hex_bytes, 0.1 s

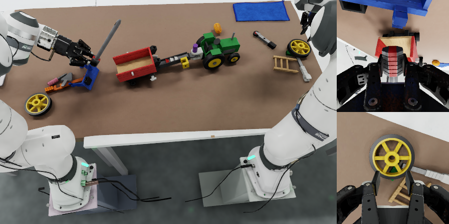R 648 802 796, 12 99 4, 36 -1 -93, 46. L -319 796 643, 83 55 -11, 7 10 99, 33. Camera 914, 0 90 44, 100 0 0

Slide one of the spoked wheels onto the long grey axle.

80380281280983D80176380080D8067FE7F9804FF3
